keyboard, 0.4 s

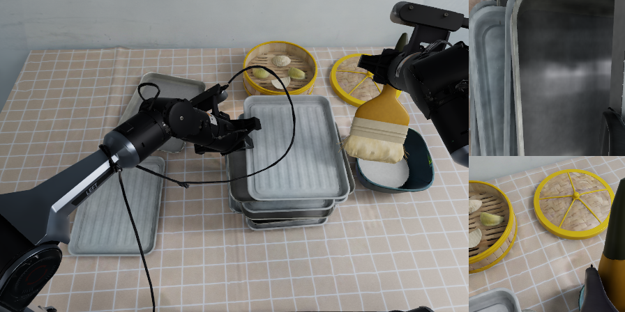R 289 406 416, 24 65 72, 95 0 -32, 31. L 25 550 350, 57 77 27, 80 -60 2, 6. Camera 727, 0 86 50, 100 0 0

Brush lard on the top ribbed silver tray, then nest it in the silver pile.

R> d38 f25 w19 i1 x31 L> a74 f1 s12 x6
